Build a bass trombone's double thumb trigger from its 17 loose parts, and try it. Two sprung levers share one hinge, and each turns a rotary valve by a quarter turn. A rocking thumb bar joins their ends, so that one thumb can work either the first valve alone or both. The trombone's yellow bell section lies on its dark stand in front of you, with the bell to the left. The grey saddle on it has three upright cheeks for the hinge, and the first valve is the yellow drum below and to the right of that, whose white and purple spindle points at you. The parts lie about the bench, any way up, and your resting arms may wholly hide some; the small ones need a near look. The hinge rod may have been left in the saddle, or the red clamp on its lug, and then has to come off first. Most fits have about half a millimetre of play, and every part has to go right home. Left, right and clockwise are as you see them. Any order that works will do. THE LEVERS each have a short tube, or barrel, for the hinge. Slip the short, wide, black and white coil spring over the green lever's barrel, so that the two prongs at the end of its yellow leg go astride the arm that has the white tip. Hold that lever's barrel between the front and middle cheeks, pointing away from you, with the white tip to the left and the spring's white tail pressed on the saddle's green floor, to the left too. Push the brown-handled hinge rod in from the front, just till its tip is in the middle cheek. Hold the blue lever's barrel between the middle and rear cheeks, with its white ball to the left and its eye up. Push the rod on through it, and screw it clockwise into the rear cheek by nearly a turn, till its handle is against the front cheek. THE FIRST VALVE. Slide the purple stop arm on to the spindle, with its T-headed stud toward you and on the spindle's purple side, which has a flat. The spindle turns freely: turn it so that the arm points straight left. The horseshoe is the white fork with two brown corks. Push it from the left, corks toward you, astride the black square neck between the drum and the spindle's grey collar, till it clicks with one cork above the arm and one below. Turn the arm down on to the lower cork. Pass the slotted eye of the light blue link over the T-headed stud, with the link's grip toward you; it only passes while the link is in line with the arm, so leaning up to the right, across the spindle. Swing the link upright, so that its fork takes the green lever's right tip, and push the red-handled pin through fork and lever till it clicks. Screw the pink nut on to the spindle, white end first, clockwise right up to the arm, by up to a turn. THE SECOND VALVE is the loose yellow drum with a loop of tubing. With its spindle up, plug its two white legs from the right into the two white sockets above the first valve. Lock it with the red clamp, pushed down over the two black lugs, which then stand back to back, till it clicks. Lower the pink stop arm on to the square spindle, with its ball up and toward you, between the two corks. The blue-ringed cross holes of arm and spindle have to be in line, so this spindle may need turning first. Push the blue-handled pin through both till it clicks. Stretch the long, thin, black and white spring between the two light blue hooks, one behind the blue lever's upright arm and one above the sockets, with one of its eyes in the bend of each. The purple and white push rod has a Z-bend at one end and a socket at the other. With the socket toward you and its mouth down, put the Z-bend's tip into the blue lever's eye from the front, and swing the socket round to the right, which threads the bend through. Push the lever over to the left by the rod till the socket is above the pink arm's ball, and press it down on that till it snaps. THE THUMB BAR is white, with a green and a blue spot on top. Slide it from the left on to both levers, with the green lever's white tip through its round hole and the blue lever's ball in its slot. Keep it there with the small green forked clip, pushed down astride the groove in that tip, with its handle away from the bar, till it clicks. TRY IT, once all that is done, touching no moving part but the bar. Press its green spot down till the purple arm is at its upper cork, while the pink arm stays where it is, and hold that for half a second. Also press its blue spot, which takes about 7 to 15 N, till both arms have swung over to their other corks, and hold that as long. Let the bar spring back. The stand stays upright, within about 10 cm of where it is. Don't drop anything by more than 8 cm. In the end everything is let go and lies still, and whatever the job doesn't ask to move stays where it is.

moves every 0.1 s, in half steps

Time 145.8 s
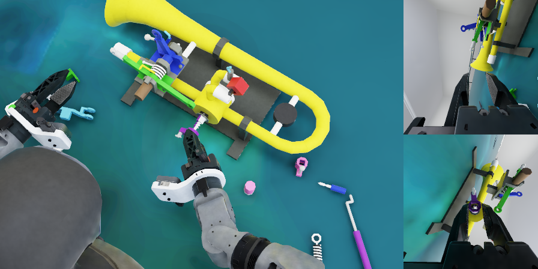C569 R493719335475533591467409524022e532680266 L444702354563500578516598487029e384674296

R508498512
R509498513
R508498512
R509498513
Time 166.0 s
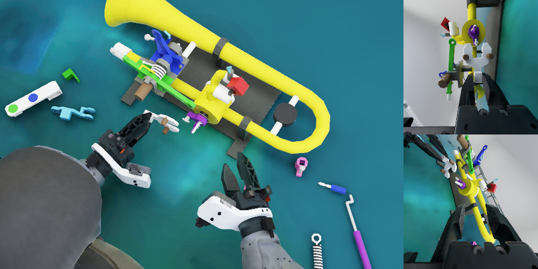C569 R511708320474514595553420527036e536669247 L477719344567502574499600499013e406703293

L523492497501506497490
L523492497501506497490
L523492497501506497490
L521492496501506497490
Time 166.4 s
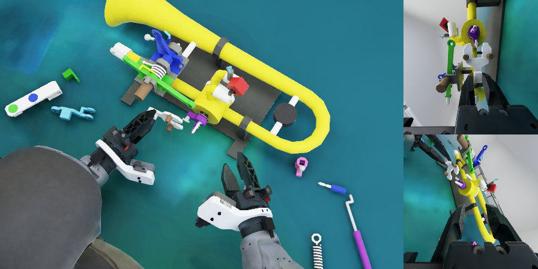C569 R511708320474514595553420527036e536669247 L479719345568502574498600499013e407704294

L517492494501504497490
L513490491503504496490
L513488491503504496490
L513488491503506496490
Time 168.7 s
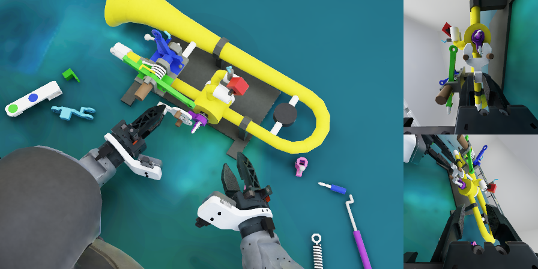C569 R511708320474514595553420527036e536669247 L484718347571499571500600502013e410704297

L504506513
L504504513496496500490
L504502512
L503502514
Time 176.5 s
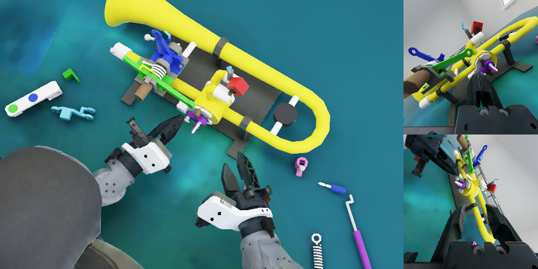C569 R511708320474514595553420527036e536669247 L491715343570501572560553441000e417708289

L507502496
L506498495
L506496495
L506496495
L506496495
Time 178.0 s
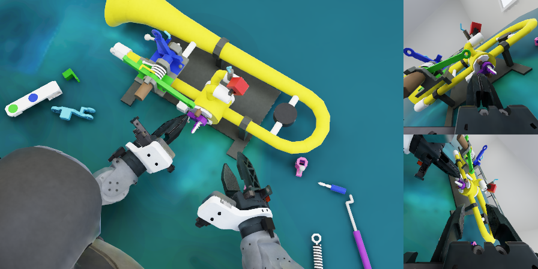C569 R511708320474514595553420527036e536669247 L493716343571500571560552439000e418708290

L504526503
L500520500
L499518498
L501516497
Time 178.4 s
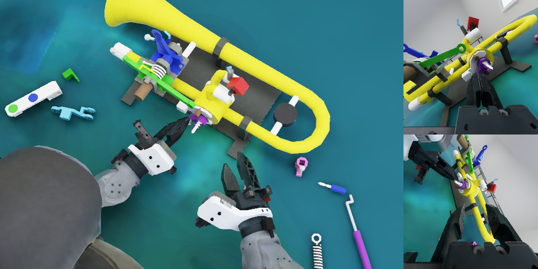C569 R511708320474514595553420527036e536669247 L493719343571499571561551439000e420708290

L502518499
L495510498
L487500497
L487500497
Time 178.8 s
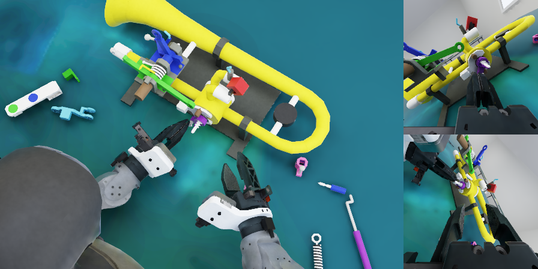C569 R511708320474514595553420527036e536669247 L493719342571499570561551439000e420709290

L493500499
L495504503
L495506503
L495506503
L495506503
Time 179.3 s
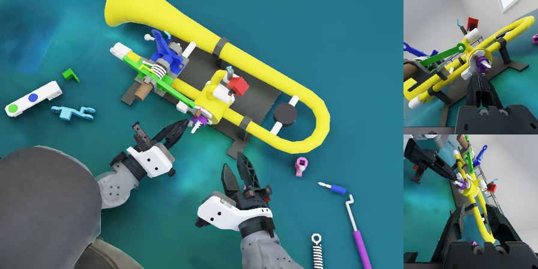C569 R511708320474514595553420527036e536669247 L493719342571499570561551439000e419709289

L496506502
L498504501
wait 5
L479500481
L462502463
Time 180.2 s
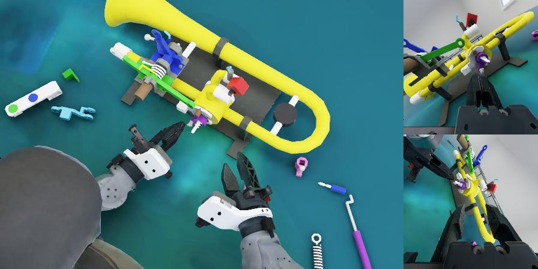C569 R511708320474514595553420527036e536669247 L490721340570502571560552439000e417708288

L457484468507506514500
L466470481515512526500
L470470493518514536500
L470484497517512538500
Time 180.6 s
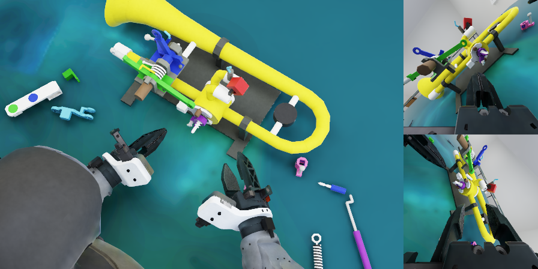C569 R511708320474514595553420527036e536669247 L483719337574509567546566440000e407705287

L470490502517512538500
L468494503517512538500
L466496504515512539540
L466496504516512541540
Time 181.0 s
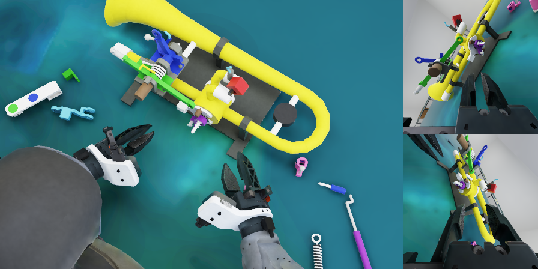C569 R511708320474514595553420527036e536669247 L477719337576522562522580444021e399700290

L467496505518512540537
L465496506518512540517
L465496506518512540505
L465494506518512540500e475470513
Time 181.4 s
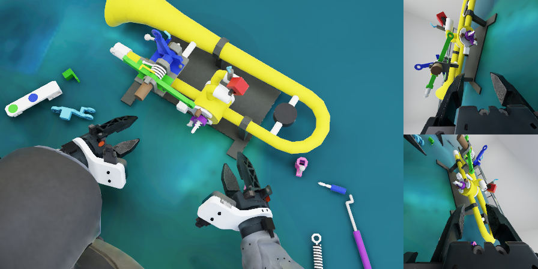C569 R511708320474514595553420527036e536669247 L470720337574536558495587452048e394694293

L468492507520512539500e479470511
L464492509520510539500
L462494508521510541500
L464494509520512539500
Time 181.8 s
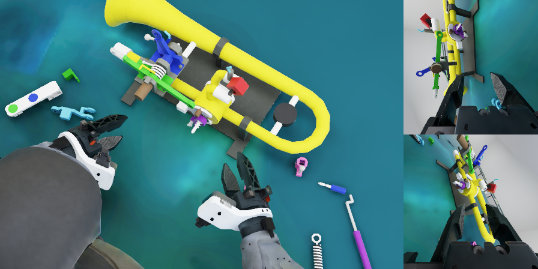C569 R511708320474514595553420527036e536669247 L464720338568547556470588463048e390688296

L466494508518512540500
L465496506518512540500
L465496506519512542500
L464496509519512542500
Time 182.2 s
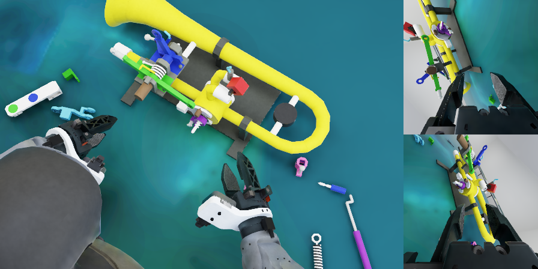C569 R511708320474514595553420527036e536669247 L458720338559559556445580474048e387681299

L464494509521512541500
L463496507519514542500
L463496507519514542500
L464496509519514542500
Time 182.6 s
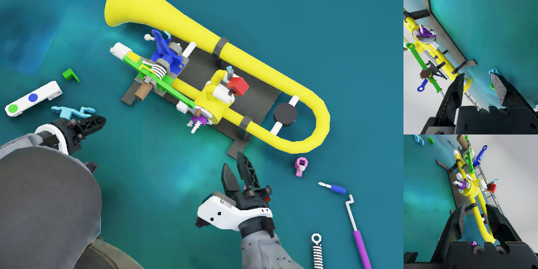C569 R511708320474514595553420527036e536669247 L451721338547567558425565487048e386675301

L464496509521514541500e494478501
L464496509519514542500e496480500
L463492512522514543500
L462492513522514543500
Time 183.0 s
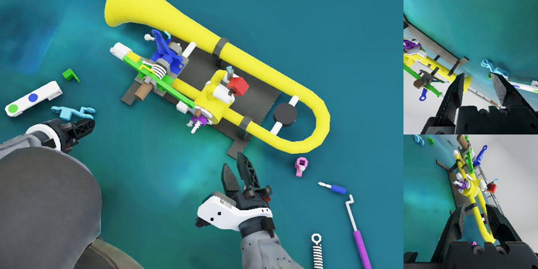C569 R511708320474514595553420527036e536669247 L444721339535571561410544500048e385671301

L463492512522514543500
L462496510520514544500
L462498510520514544500
L462500510519512542500
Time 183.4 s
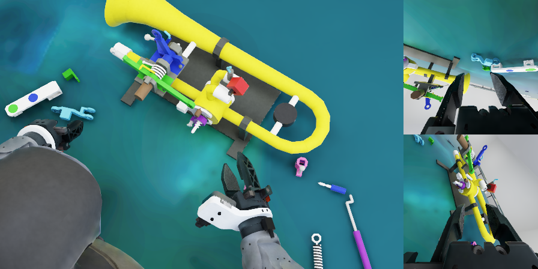C569 R511708320474514595553420527036e536669247 L438721340523572566403519512048e385668302

L473498509514508529500
L479504508511506521500
L481508507509504518500
L482512509508504516500
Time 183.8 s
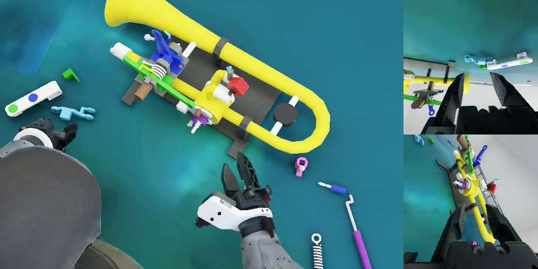C569 R511708320474514595553420527036e536669247 L435722340517571568402507518048e385668302

L485512510507504514500
L484512508507502514500
L484512508507502514500
L487508509508502512500
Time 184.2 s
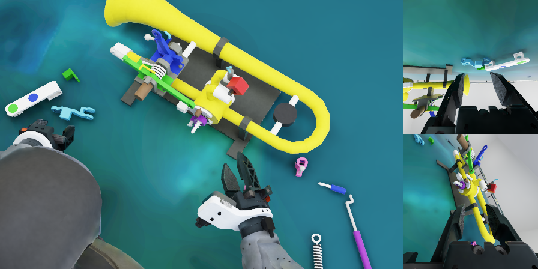C569 R511708320474514595553420527036e536669247 L433725340514570570402499520048e385670302

L490504507506502508500
L493500508504500504500
L494498505
L494498505
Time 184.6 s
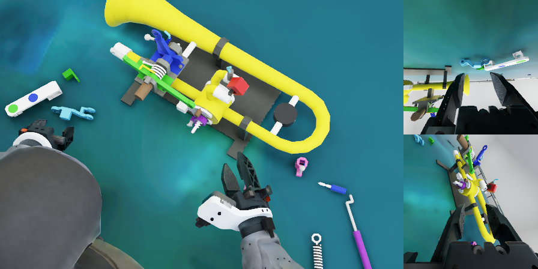C569 R511708320474514595553420527036e536669247 L432725340513569571402497521048e386670302

L496498504
L496498504
L496498504
L499498503
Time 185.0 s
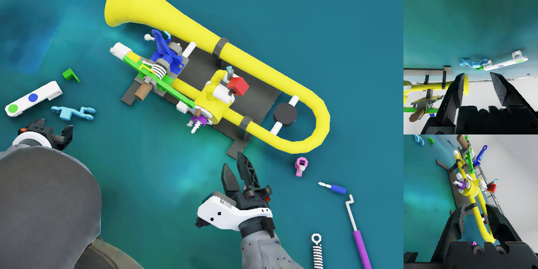C569 R511708320474514595553420527036e536669247 L432725341512569571402497520048e386670302

hold
hold
L502512517498500501486
L503524532498498501486
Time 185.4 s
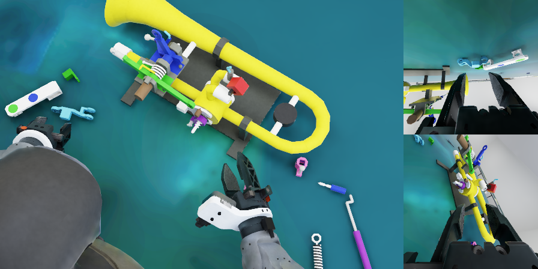C569 R511708320474514595553420527036e536669247 L432726343512568572402495520038e386671302

L503532537496496500492
L500534531
L502530526
L502528521
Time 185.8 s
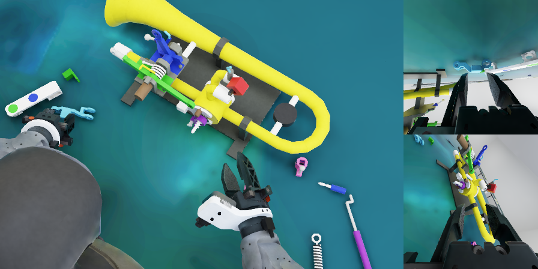C569 R511708320474514595553420527036e536669247 L432731349511569572402495519034e388676304

L502518513
L502508504
L504502500500500500467
L506500499499500498467
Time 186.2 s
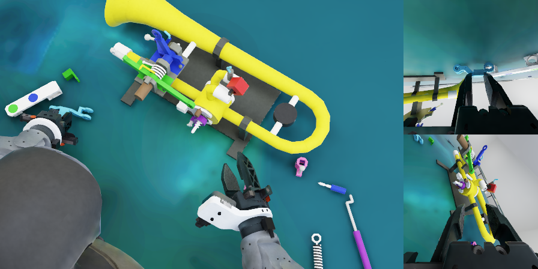C569 R511708320474514595553420527036e536669247 L432733350510570571402495519019e389677304

L504500500499500498482
L504500500499500498484
L503500501499500498484
L503500501500500500484
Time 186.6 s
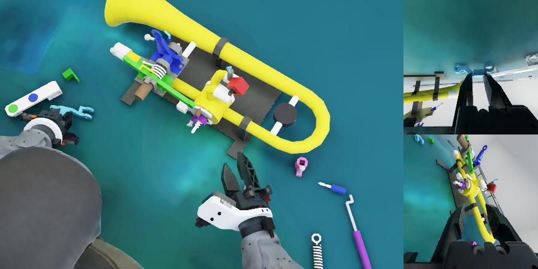C569 R511708320474514595553420527036e536669247 L433732350510570571402495519018e389677304

L502478499
L500454500
L502438499
L504434500
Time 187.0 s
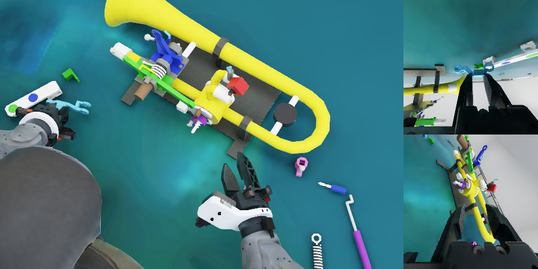C569 R511708320474514595553420527036e536669247 L432725350510570571402495519018e388672305

L505458497
L504482498
L502496499
L499496503
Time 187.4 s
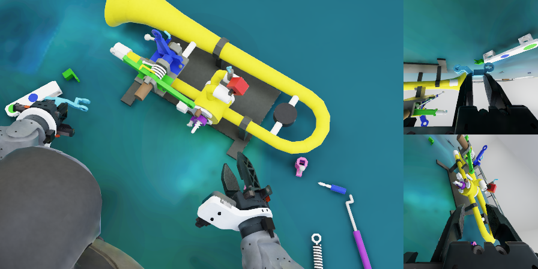C569 R511708320474514595553420527036e536669247 L433722350511570571402496519018e387669305

L499496503
L499496503
hold
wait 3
L529492490495506489490
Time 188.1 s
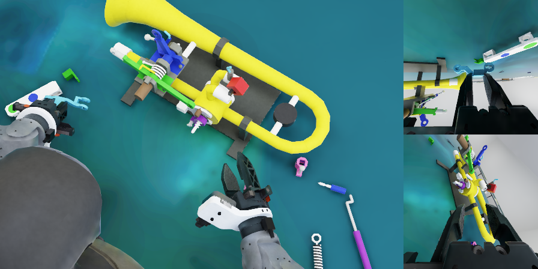C569 R511708320474514595553420527036e536669247 L433721350511570571402496519018e387669305

L557486480488512477490
L555486481490512476490
L563490478487512475490
L572488473487512473490
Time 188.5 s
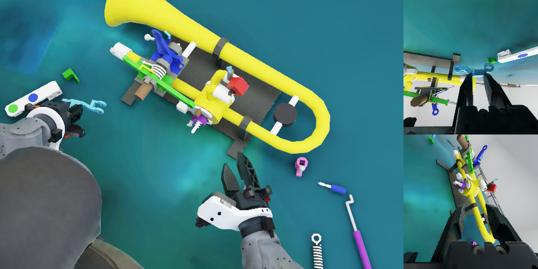C569 R511708320474514595553420527036e536669247 L443718347525572565404511525018e388670306

L563490478488512477490
L559494475488512477490
L569494472488514472490
L561494474489512474490
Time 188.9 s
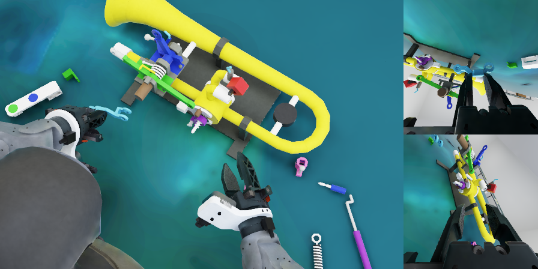C569 R511708320474514595553420527036e536669247 L455717342540571558409527530018e391675308

L560494472489512474490
L569496468488514472490
L562496471490512476490
L558498473490512476490
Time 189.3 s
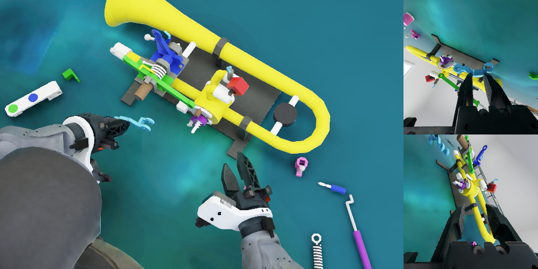C569 R511708320474514595553420527036e536669247 L465716337555567550416543534018e394681309

L565498470487514470490
L556496474490512476490e522540496
L556498474492510475490e523544493
L559500470491512473490
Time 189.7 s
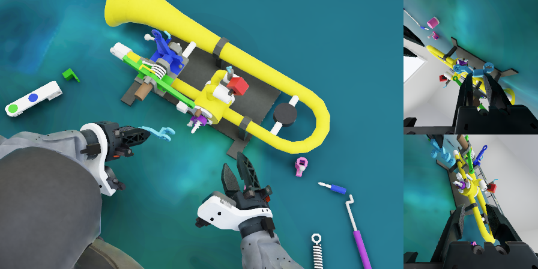C569 R511708320474514595553420527036e536669247 L476716332568560541427558536018e397687308

L550500475493510477490
L542504477492510479490
L543504478495508480490
L541506479493508481490
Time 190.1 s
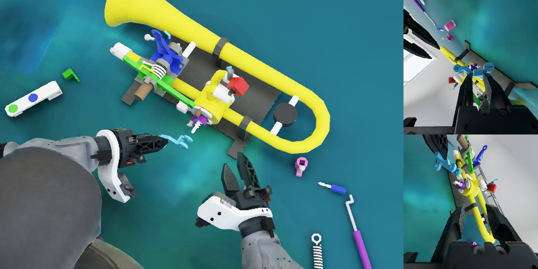C569 R511708320474514595553420527036e536669247 L483716329577553535437568537018e401692308

L533504481495506485490
L524502495497504490490
L521500503499504494490
L519498506
